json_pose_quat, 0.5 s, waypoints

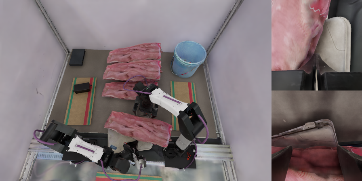R 187 -82 81, -3 6 -100, -21 -98 -5, 91. L 23 -47 77, 55 -74 -38, -70 -17 -69, 0. Camera -110 -48 968, 47 2 -88, 4 -100 0
{"right": {"position": [0.187, -0.082, 0.081], "rotation": [0.026, -0.994, 0.103, 0.018], "gripper": 0.091}, "left": {"position": [0.023, -0.047, 0.077], "rotation": [0.024, 0.524, -0.644, 0.557], "gripper": 0.000}}

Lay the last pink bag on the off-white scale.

{"right": {"position": [0.203, -0.071, 0.080], "rotation": [0.042, -0.994, 0.103, 0.000]}, "left": {"position": [0.029, -0.039, 0.070], "rotation": [0.012, 0.528, -0.644, 0.553]}}
